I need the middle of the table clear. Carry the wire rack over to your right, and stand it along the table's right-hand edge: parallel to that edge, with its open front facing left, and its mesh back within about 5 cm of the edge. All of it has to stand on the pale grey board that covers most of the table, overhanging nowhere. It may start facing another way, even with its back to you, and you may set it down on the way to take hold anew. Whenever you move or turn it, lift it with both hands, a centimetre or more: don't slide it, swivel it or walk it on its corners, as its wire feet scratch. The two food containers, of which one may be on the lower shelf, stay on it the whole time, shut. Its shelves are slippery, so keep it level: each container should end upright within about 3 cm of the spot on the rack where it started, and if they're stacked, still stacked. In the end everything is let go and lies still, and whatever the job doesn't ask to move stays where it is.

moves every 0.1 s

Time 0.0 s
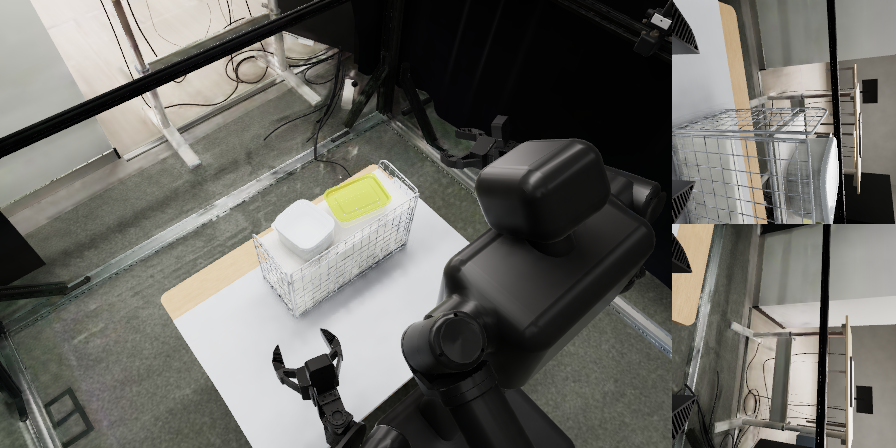C556 R575756496421526556558501581094e654750382 L477757353463527589592503538095e567712254

R505496501499501498492 L497498503498505499500
R510492502497502496492 L493496506496511499500
R512482501497503494481e519493515 L489492509495515500490e446490478
R511476499496504494484e520492520 L488492510494517499490e440489480
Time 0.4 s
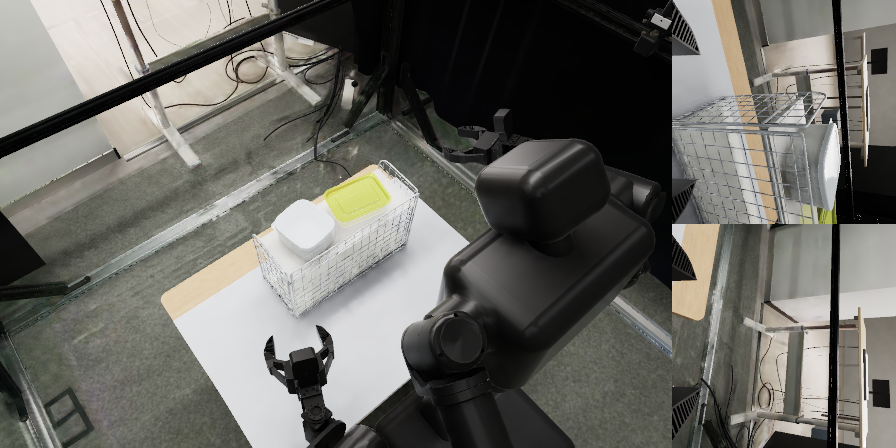C556 R579753495426534557561502579082e657749386 L475755356479533592598502522091e553710249

R509474495496504492475 L489493509493518500485
R506472494496504492482 L487490509493518501490
R501466492497503493475 L487490509493518501488
R499466490496504494482 L487489509493518501492
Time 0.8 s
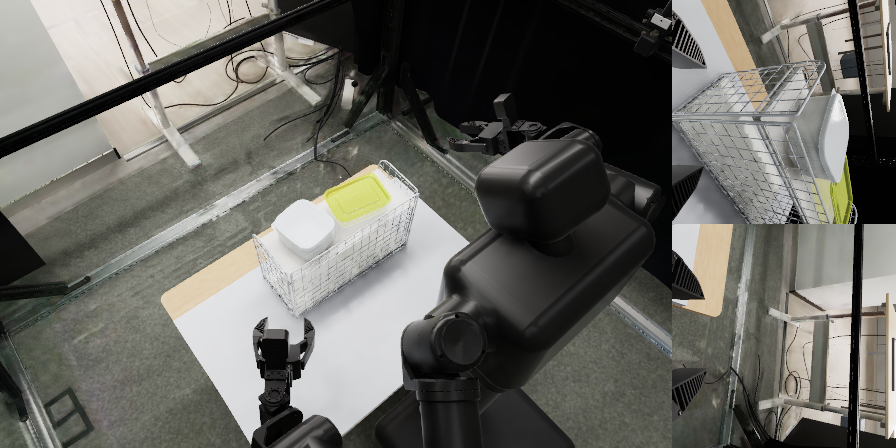C556 R582744492434549557566502575055e658748397 L471752360504542591600502495076e531707247

R494467487496504494477 L487489509494517501489
R493465485497504495484 L487488510494517502492
R498480493498503495490e530470548 L492493506496510502494
R498478487495505493491e528464555 L493492506496511502492
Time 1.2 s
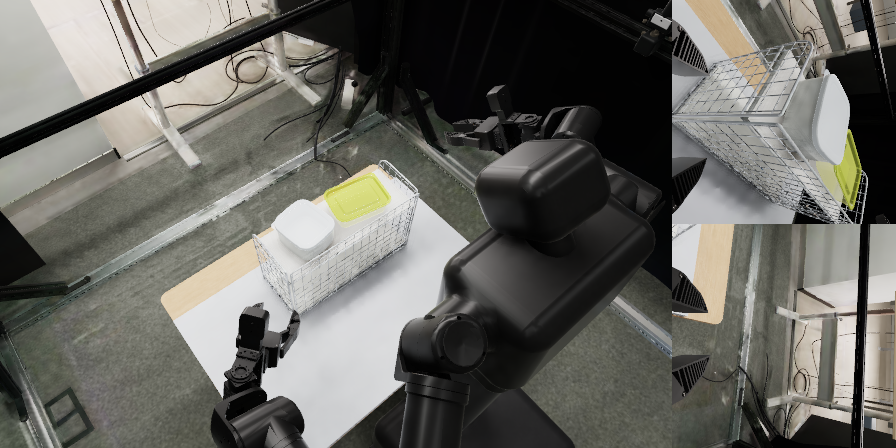C556 R577738488437553557568500574036e659743410 L468748363522549584596502474067e513704250

R496471481493506492494e537450561 L493492507495515501493
R492469474492506492495e542437564 L489487510495517503489
R492471469489508490500e540429565 L490488509494518503492
R492480467487509488500e531426562 L491487510494518504488
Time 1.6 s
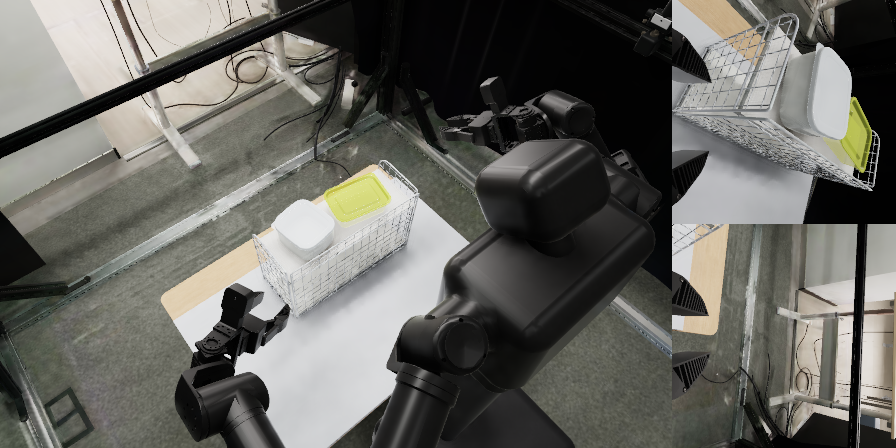C556 R571727480441557557570501571031e668730426 L466744367541557572587501450055e497698258

R491490467487508487500e518429556 L491488510495518504491
R488497471491506488500e503444544 L492489509495518504488
R483497475495503493500 L492490509495517505492
R479496475496501496500 L493489509495518505489
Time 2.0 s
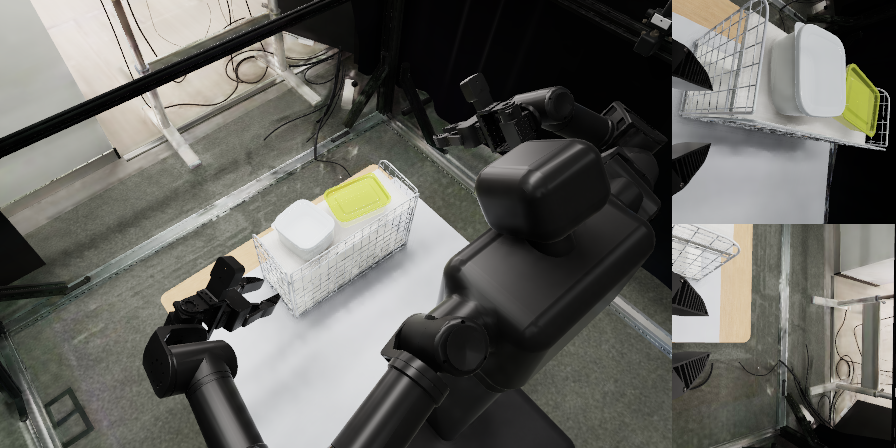C556 R566725469454571554576500564031e668710443 L463739370554564555570502429043e483689269

R477495476497501497500e481469527 L494490508495518505492
R477497476497501497500e484454529 L494491508496517505490
R480499477497501496500 L495491508496517505493
R479501476497501496500 L496492508496518506494
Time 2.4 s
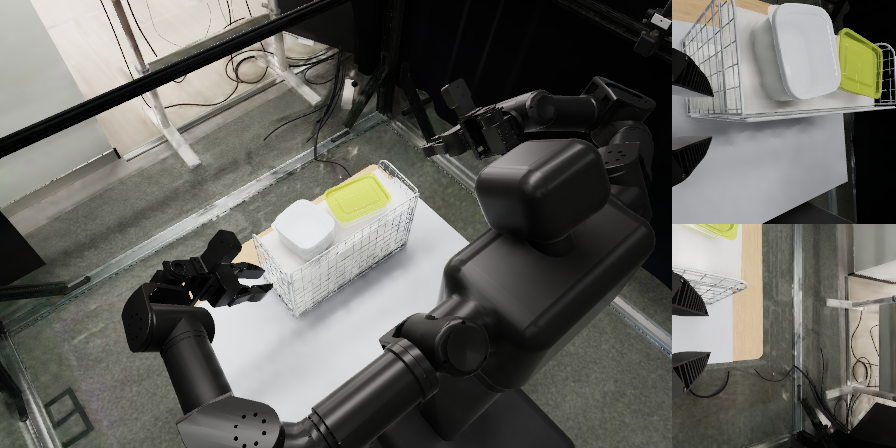C556 R556724460459576550578502562031e660696453 L461735374561571536549502413033e473680282

R478501477498501496500e469457521 L496492508496518506500
R479502478498501496500 L496493507496518506500
R480503480498501497500 L497494508497518506500
R483504483 L497494508498518506500
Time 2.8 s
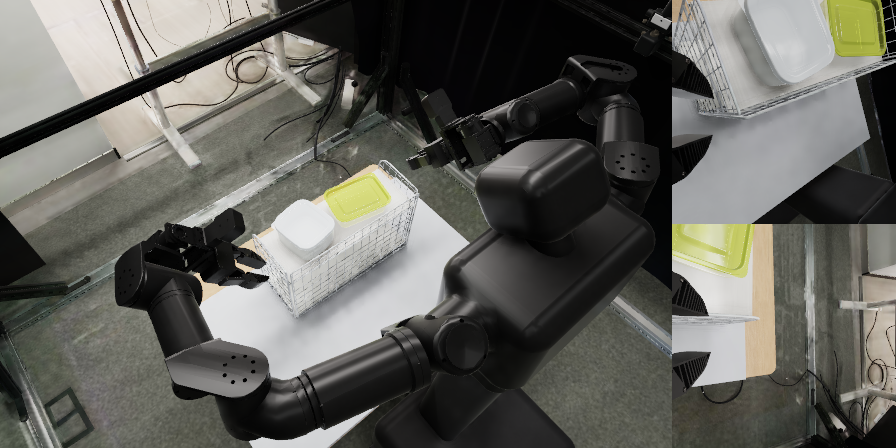C556 R548726451463580548580501561031e647683460 L461731377561578516524501403031e467672297

R486504487499501498500 L497493508499518506500
R491502492e482481503 L498494509499518507500
R495500497 L499495509499517507500
R498500500 L500495509500518507500
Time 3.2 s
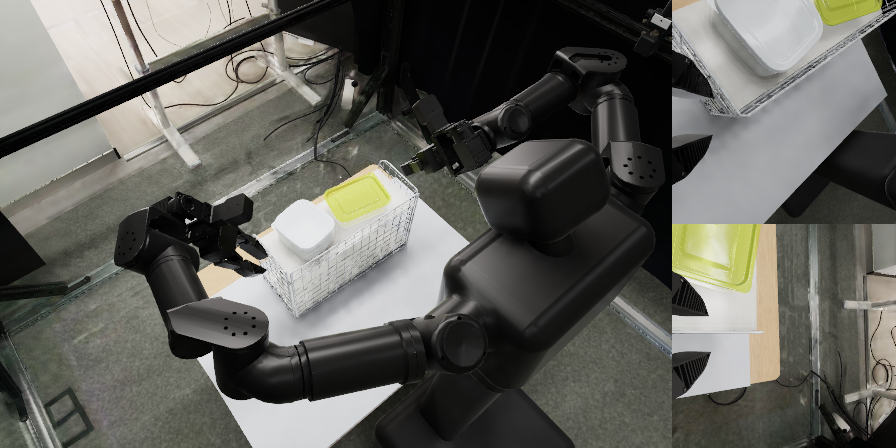C556 R545727448465581547580500560031e641677461 L460729380555583500497501400031e465668310

L499495508500518507500e500488531
Re499481500 L500496509500518507500e501487531
Re499477499 L499498507500518507500
R500498501 L500499507501518506500
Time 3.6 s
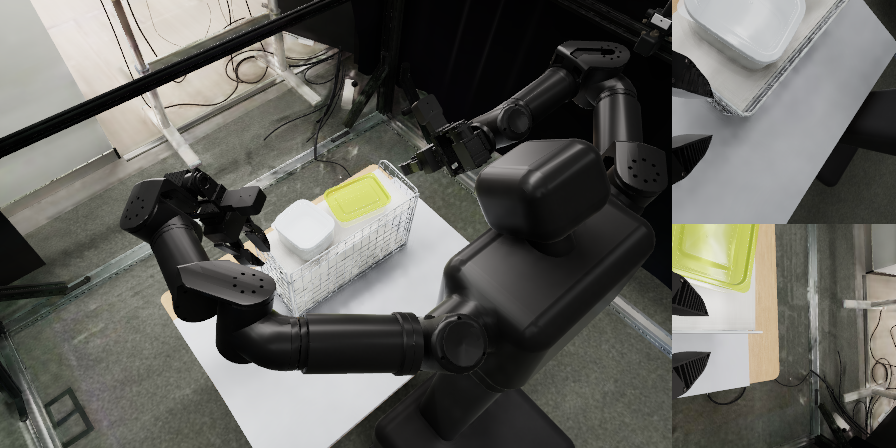C556 R544727448465581548580500560031e641673461 L460727383546588488474501403031e466665320

L501499508502518506500
L502500509503518506500e505490524
Re499477498 L503501509503518506500e506488525
Re499474497 L501502506502518507500
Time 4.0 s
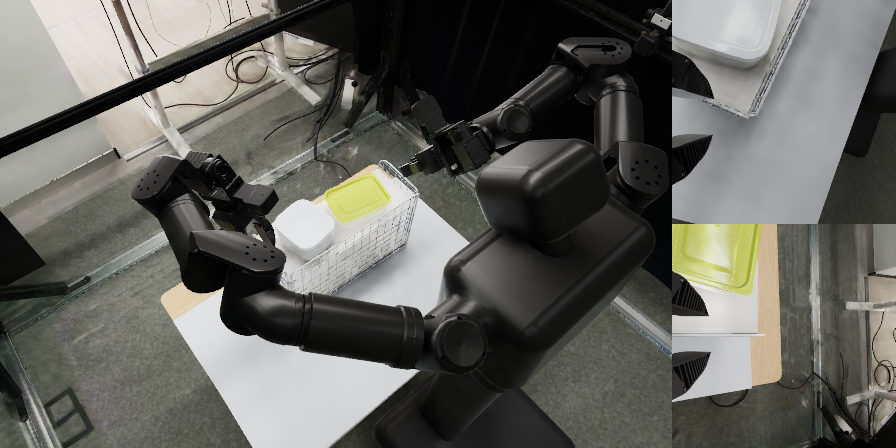C556 R544727447464581547580500560031e640670461 L461727387533592480446501416031e468662331

R501498502 L502503506503518506500
L504504508503516504500
L504504507503514503500e506492517
Re499480497 L504503506503511503500e506490514
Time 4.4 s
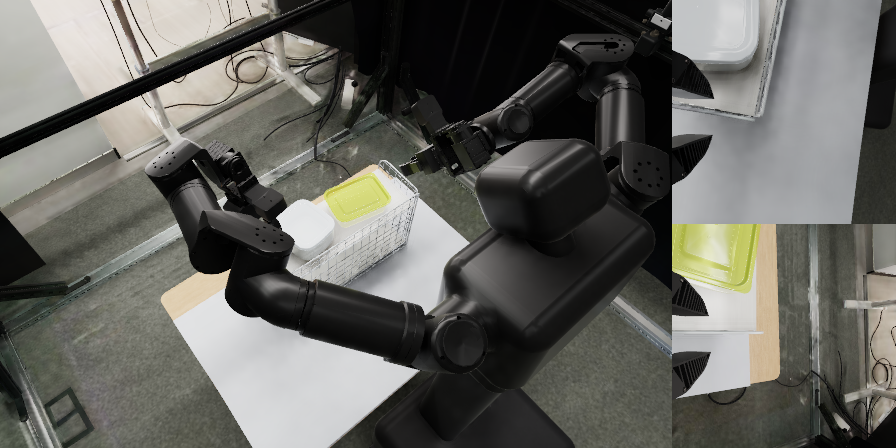C556 R544727447465581547580500560031e640667460 L463729390523595479429501429031e469661337

Re498477496 L500503502502510504500
R501498502 L502504504503511503500
L504504506503510502500
L503501504502506501500
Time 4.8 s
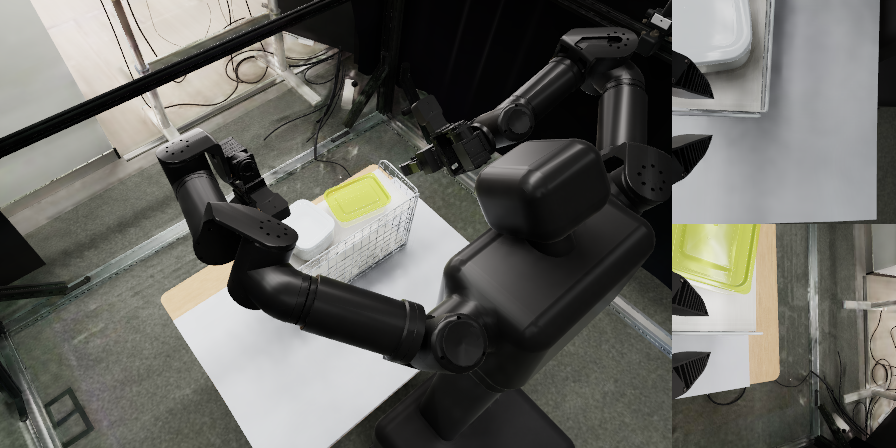C556 R544727448465581547580500560031e640663460 L463730391516597479420500439031e470660339

Re499488498 L502500501
Re499489498
hold
hold
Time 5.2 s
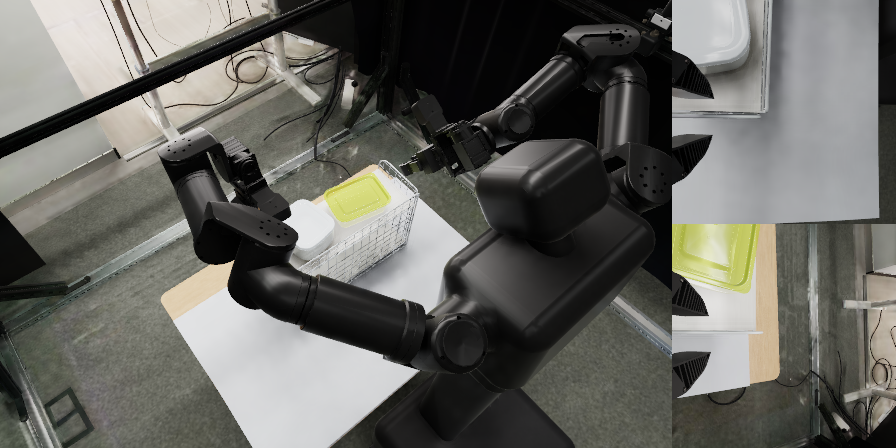C556 R544726448465581547580500560031e640661459 L464730391515597479420500441031e470660339

hold
hold
hold
hold
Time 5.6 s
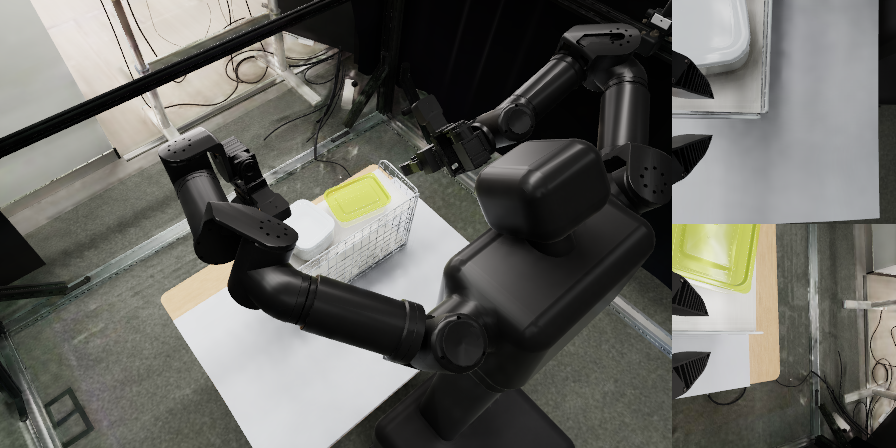C556 R544727448465581547580500560031e639661459 L464730391515597479420500441031e470660339

hold
hold
R499511498500501500500 L501515498
R498522495 L503530497
R501520495 L504524497
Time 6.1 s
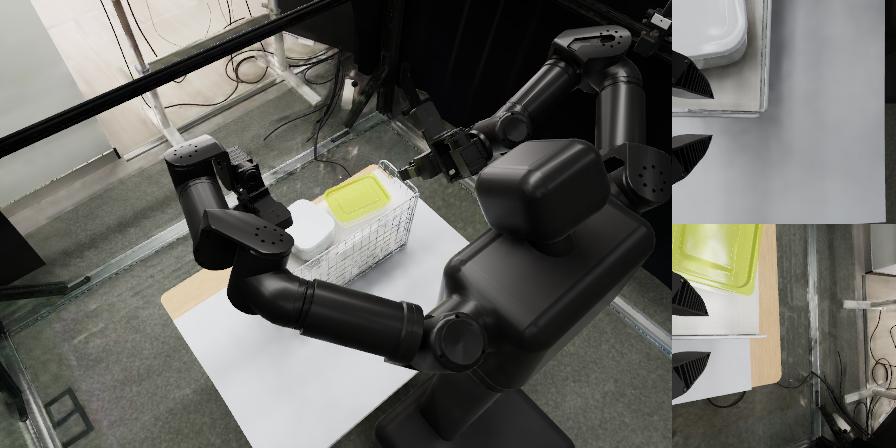C556 R544731447465580548581500559031e637662460 L464737390515597479419500441031e469663338

R499523501e490501501 L503521499
R495529507e488503501 L501526501
R498525508 L501523499
R499523507 L501514500
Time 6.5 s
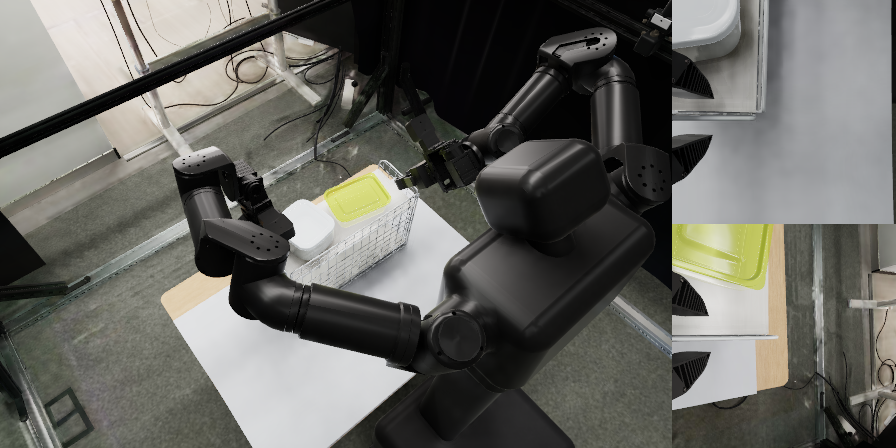C556 R542740448464581547580500560031e633664460 L465745390515597479419500441031e468668339

R496521506 L500510501
R499518505 L500508500
R499511504 L500504500
R498509504e494497499
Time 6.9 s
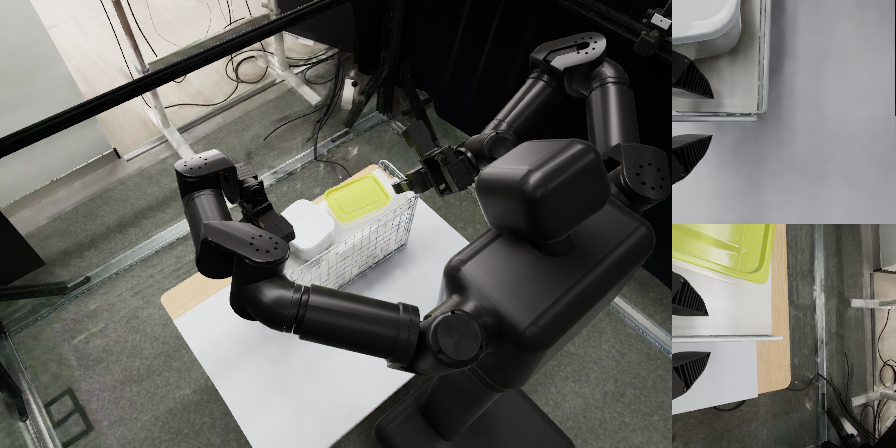C556 R541746449465581547580500560031e631666461 L465747390515597480419500441031e468670339

R499506503500501500469e495495499 L500500500499501500469
R501501503500501499469 L500500500499501500469
R500500502500500500478 L500501499500500500479e499505498
R498500500500499501495 L502501499e498505497
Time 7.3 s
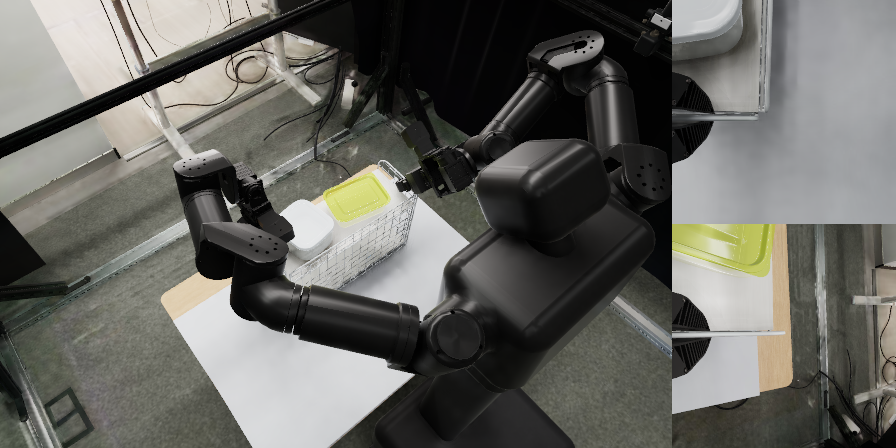C556 R542747450466581548581500558004e630665461 L464747390515597480420500441005e468670339

L502501500
L502501500
L502501500
R499495500 L502497500
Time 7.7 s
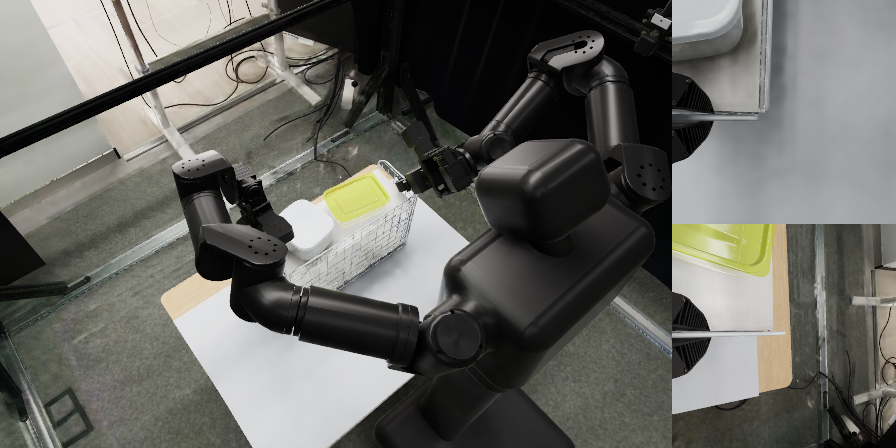C556 R542747450466581547581500559004e630665461 L464747390515597480420500441005e468670338

R499491500 L502492500
R498484500 L501485500
R497477501 L500478502
R497482502 L499484503
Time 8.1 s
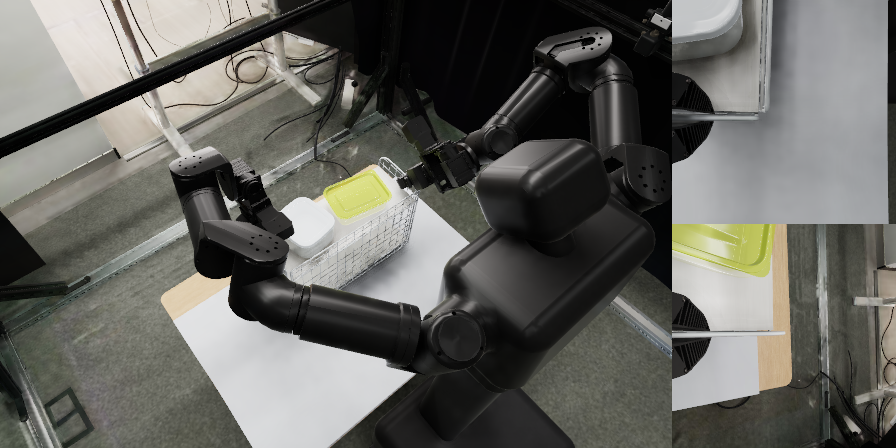C556 R542743450466582547581500559004e632663460 L464743390516596479420500440005e468668338

R497491501 L500492503
R498496501 L500497501
R498496501 L500497501
R497495501 L500497502
R497495501 L500496502
R498496501 L500497502
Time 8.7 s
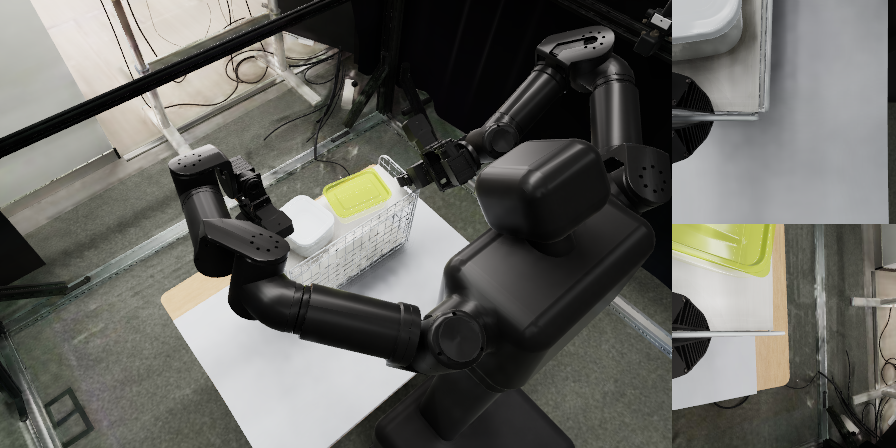C556 R542742450466582547581500559004e632662460 L464742390515597479419499441005e468667338

R498497501 L501498502
R498498501
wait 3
R500496502500499500496 L506497498500499500496
R502494504500497500496 L511494496500497500496
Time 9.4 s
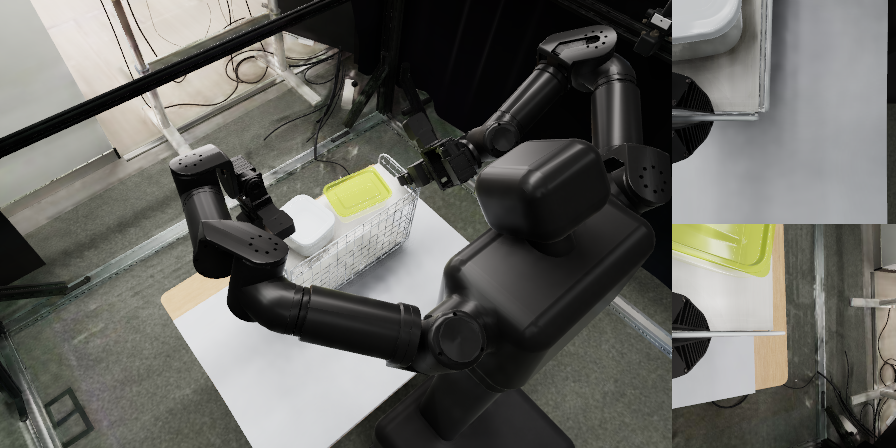C556 R542741450465581547580500560004e634662460 L465741389515597479420499440005e468666336

R504495508500494500496 L519494493500494500496
R505497510500492500496 L525496491500492499496
R507499512500491500496 L531498489500492499496
R507499513500490500496 L535498488501491499496
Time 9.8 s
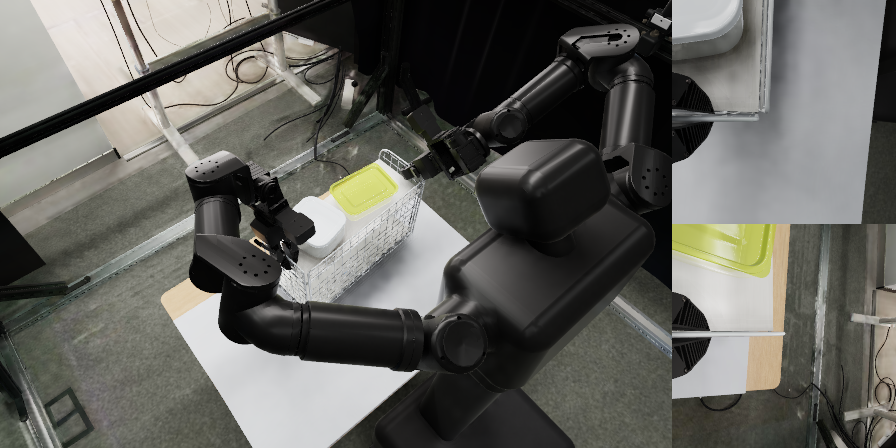C556 R544740455460581542572500569005e643660458 L475740385517597481428499430005e467662325

R505500510500493500496 L528498491501493499496
R505500509500493501496 L528498492500493500496
R506500510500491501496 L533500491500491500496
R506501509499491500496 L535499490501491499496
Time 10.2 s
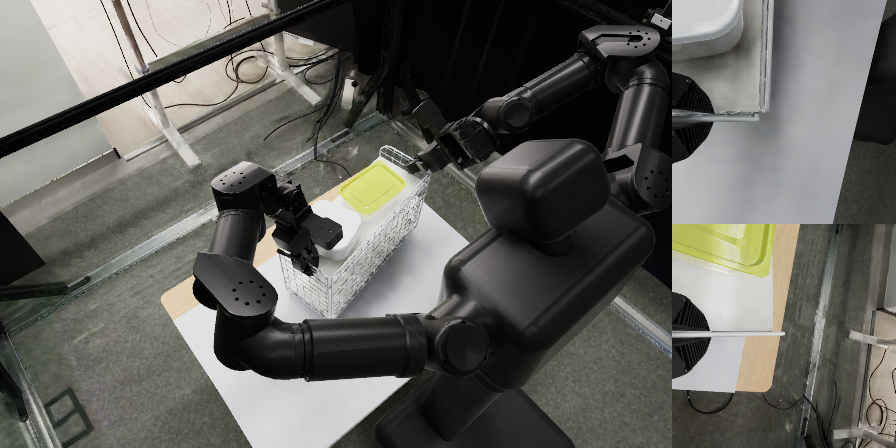C556 R547739459454581537563500578004e652661456 L487740381519597483438499422005e467661315

R505501508499491500496 L534499491501491499496
R505500509499491500496 L536499491501491499496
R505501508499491500496 L535499492501492499496
R504501507499491500496 L535499493500491499496
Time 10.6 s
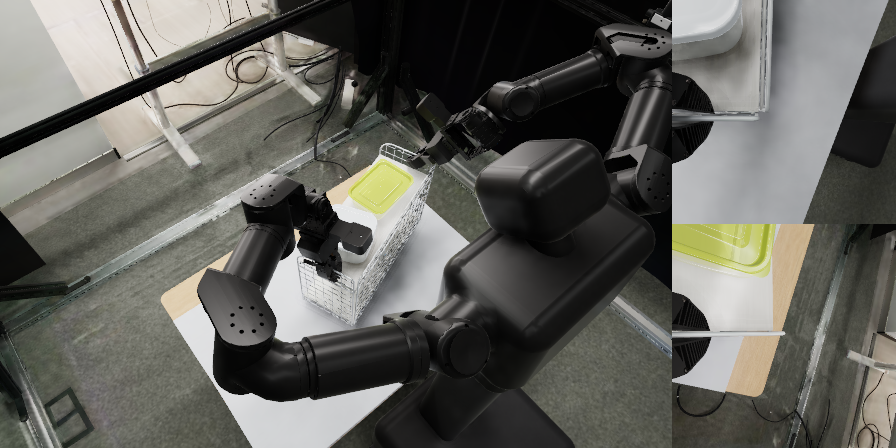C556 R549739463450581531552500586004e658661454 L500740377522597486449499414005e467660307

R504501506499491500496 L537499493500490499496
R503500505499491500496 L535499493501491500496
R503500504499491500496 L534499494501492500496
R503501503499491500496 L536499494501491500496
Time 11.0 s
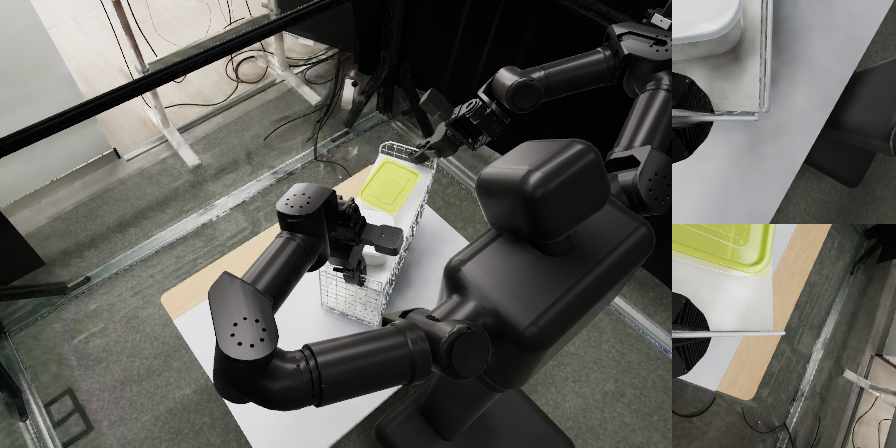C556 R550739466446581525541499591004e661661453 L512740375523597489460499409005e468660304

R503501502499491500496 L533499495501492500496
R502501502498491500496 L533499497501492500496
R502501503498491500496 L534499498501491500496
R502501501499494500496 L524499498501494501496
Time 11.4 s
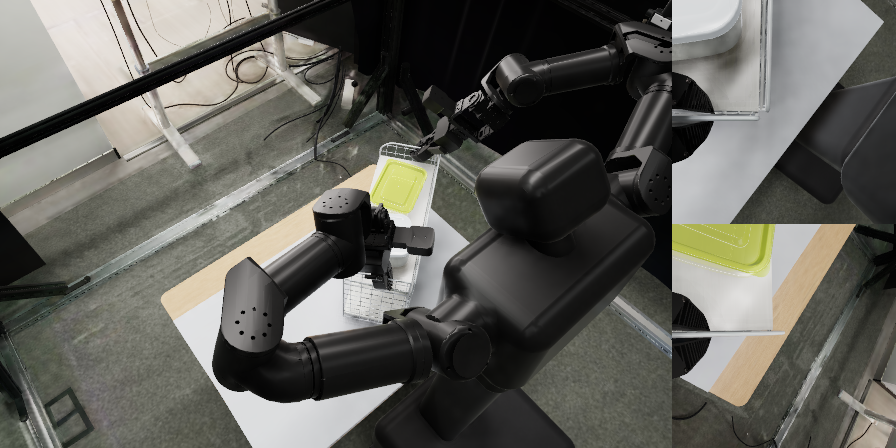C556 R551740467444581517527499596004e663662452 L527740372526596492473499404005e469656306

R501500500499495500496 L519500499501495501496
R501501500499494500496 L521501500501494501495
R501501500499496500496e502506501 L514501501501496501495
R500503499499498500496e501507501 L508503502501498501495
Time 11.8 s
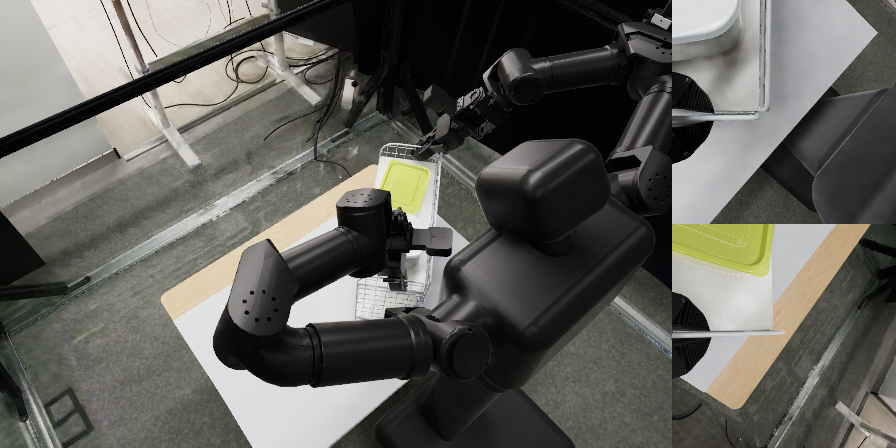C556 R552740468443581513520499598004e663663452 L535740371526596494480499402005e470652311

R500507499498497500496 L509506501500497500495
R500512498 L505510501
R500513498 L500512501e501497508
R500513497 L499511501e501497506
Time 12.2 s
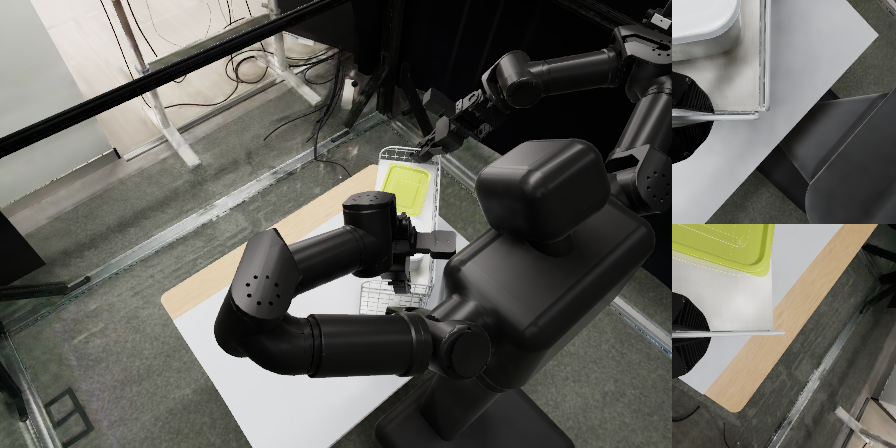C556 R552743469443581511517499598004e663665453 L538744371526596495482499402005e470650316

R500511497 L498509501
R500507497 L498506501
R500507497 L499506501
R500508497 L498508501
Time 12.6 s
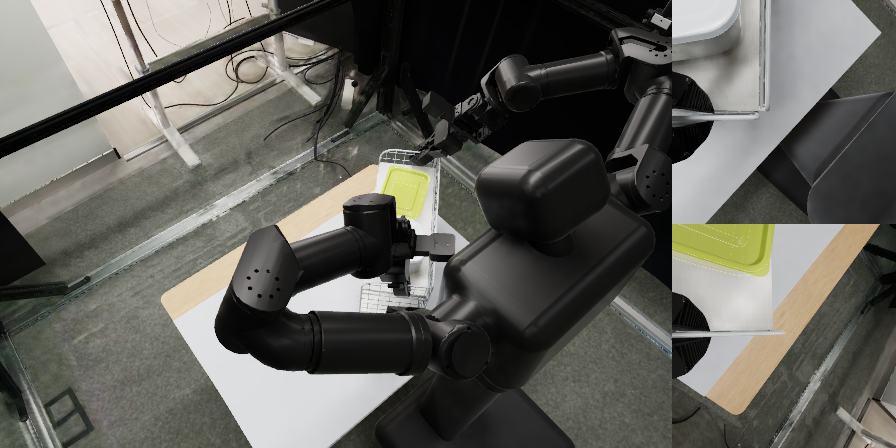C556 R552746469442581511517499598004e663665453 L538746371526596495482499402005e470650317

R500510497 L498509501
R500508497 L499507501
R500506497 L499505501
R500504496 L498504500
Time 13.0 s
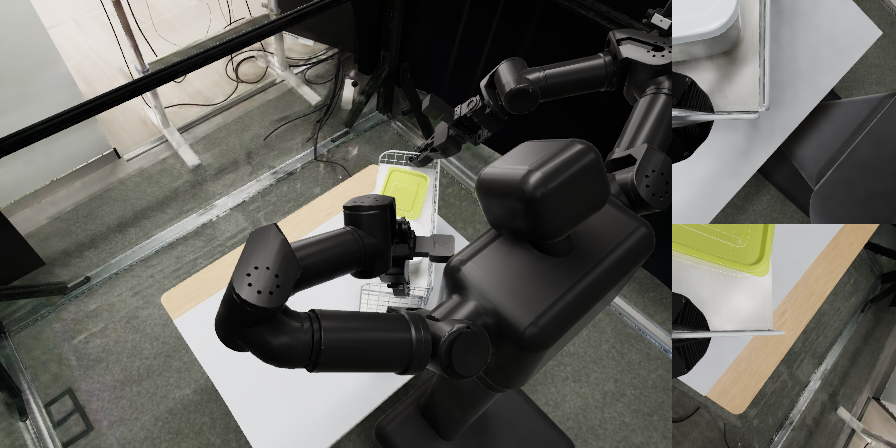C556 R552747469442581511518499598004e663666453 L538747372526596495482500402005e470651318

R500503496 L498504500e501497502
R500503496 L498504500e501497502
R500503495 L498504500
R500504495 L498504500
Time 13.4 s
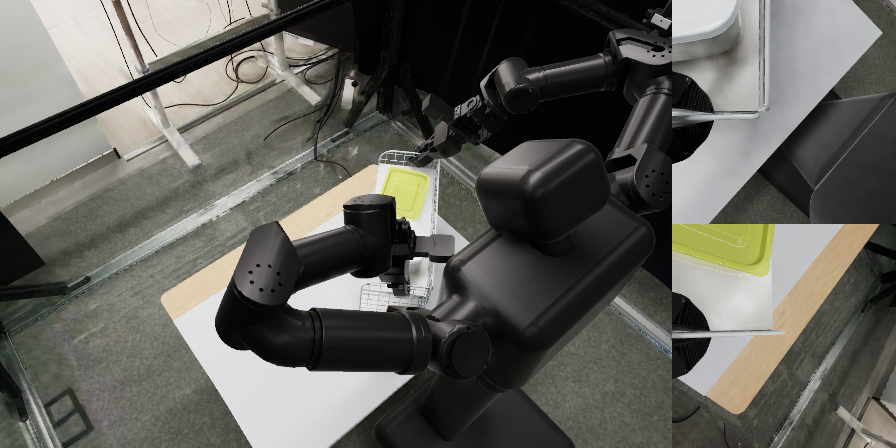C556 R552747469442581511518499598004e663666453 L538747372526596495481500402005e470650318

R500504496 L498504500
R500503496 L498504500
R500503495 L498504499500499501525
R500503495 L498504499500499501525
R500504496 L498504499500499500520
R501503497 L498503499499499500508
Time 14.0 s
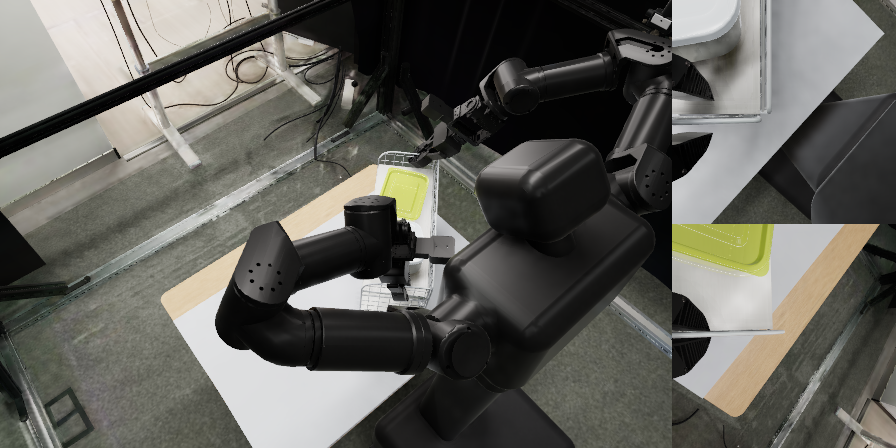C556 R551747468442581511518500598004e662666453 L538748372526597496481501402027e470650319

R502503498 L498502499
R502502499
R501502499
R501502499
R501502499 L500486500
R501502499 L500471500
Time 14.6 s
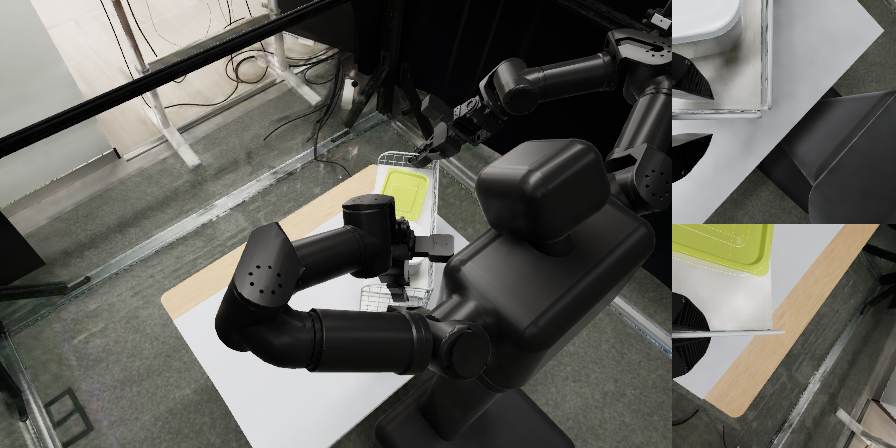C556 R551747468442581510517500598004e662666453 L537745371526596494483498402029e470650316

R501502499 L494461503502500499500
R501502499 L489459501502500497500
R501502499 L479470500501500492500
R501502499 L471480497500500488500
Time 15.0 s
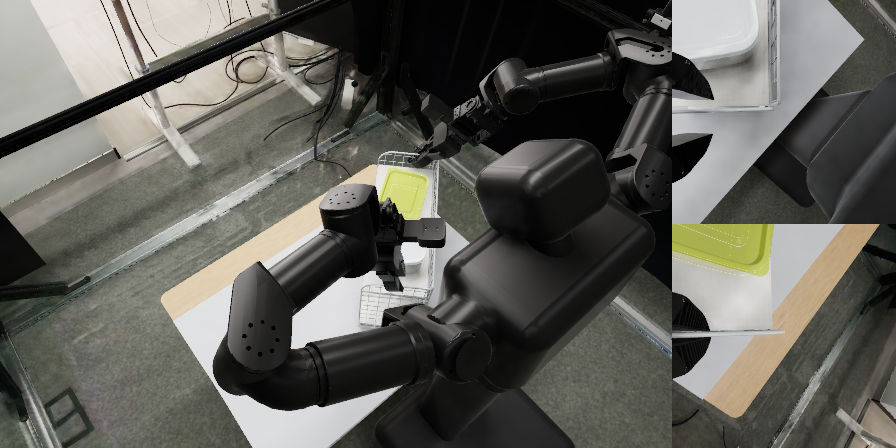C556 R551747468442581510518500598004e662666453 L531731370533594493481500402029e470654301

R501502499 L478491497499498490500
R501502499 L477497498499498489500
R501502500 L470500495498500486500
R501502500 L477502497498498489500
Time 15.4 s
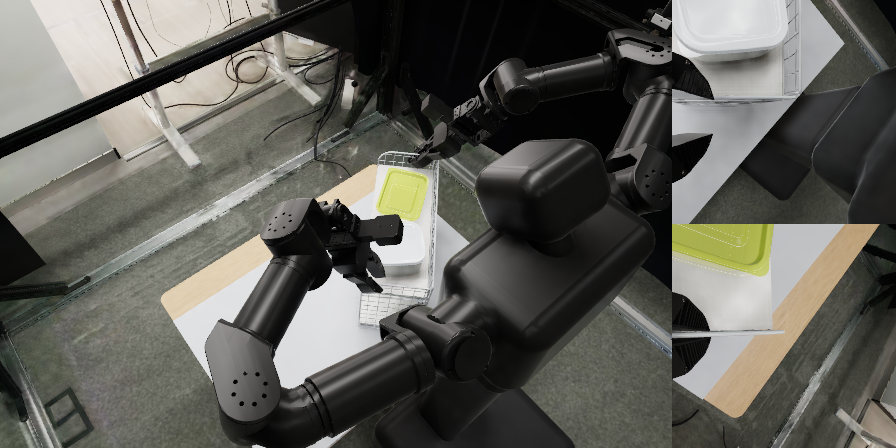C556 R551747468442581510518500598004e662666453 L522729368547588491481500402029e470666291

R501502499 L478506499498498488500
R501502499 L474508498497500484500
R501502499 L472515499496498482500
R501502499 L476518501496498482500
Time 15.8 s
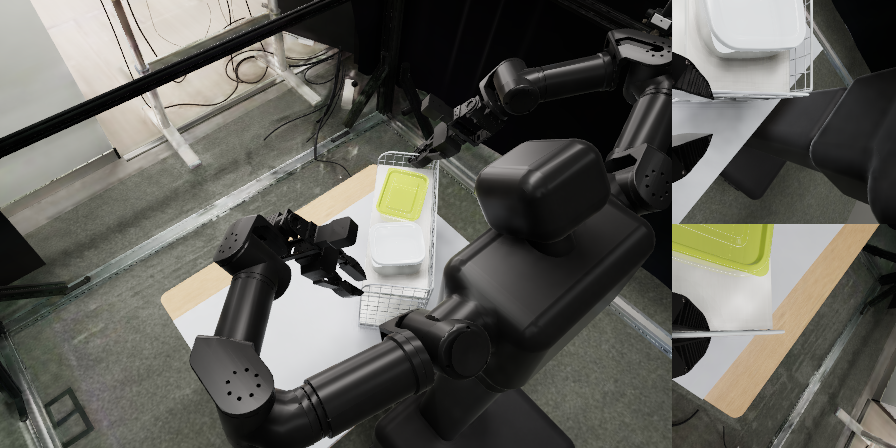C556 R551747468442581510518500598004e662666453 L512733368567574489482501402029e469672292

R501502499 L481522502496499482500
R501502499 L483526504496499483500
R501502499 L488530506496499483500
R501502500 L492534507496499482500
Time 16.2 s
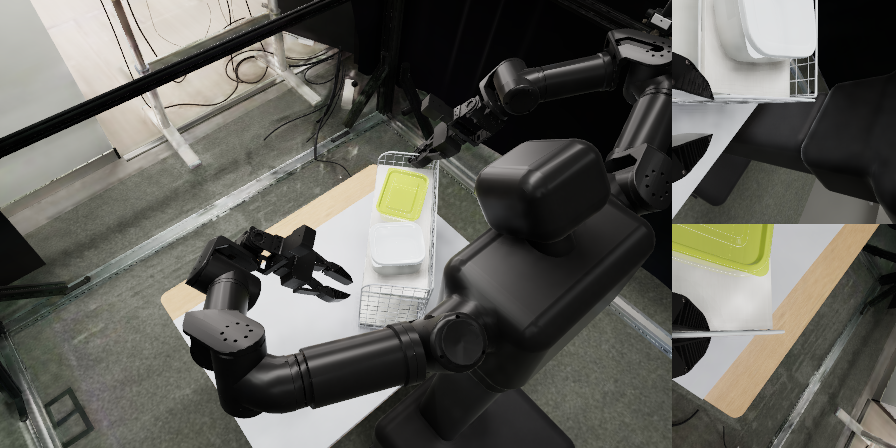C556 R551747468442581510518500598004e662666453 L506741370582556487483502401029e465674304

R501502500 L497534508496500484500
R501502499 L500531508496500487500
R501502499 L501525507497500490500
R501502499 L500515504499500495500
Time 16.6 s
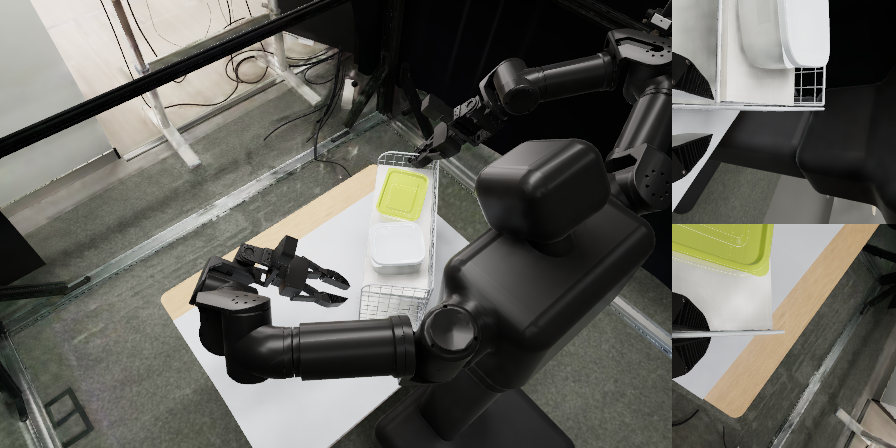C556 R551747468442581510518500598004e662666453 L506753373591537484483500401029e465686320

R501502499 L502511504500500496500
R501502500 L502510506500500495500
R501502500 L503512504499500495500
R501502499 L502509504499500496500
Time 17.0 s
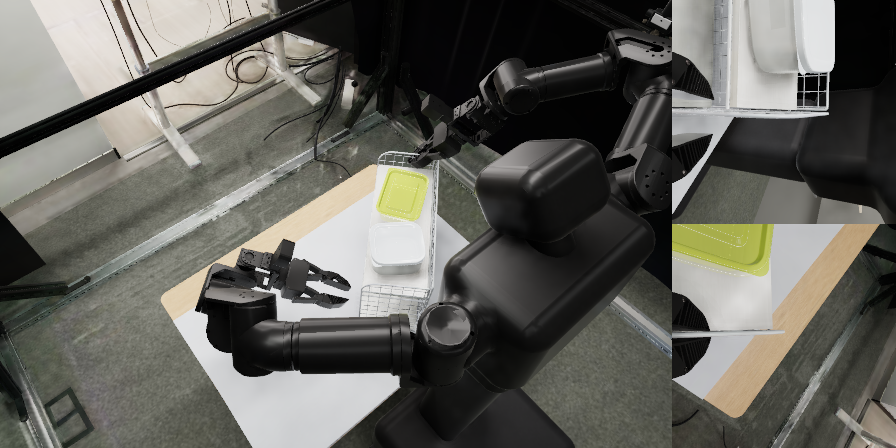C556 R551747468442581510518500598004e662666453 L507757375594531484483500401029e466692325

R501502499 L501507503
R501502499 L501506503500500498500
R501502500 L501506504500500497500e503507512
R501502500 L502507504500500497500e504508513
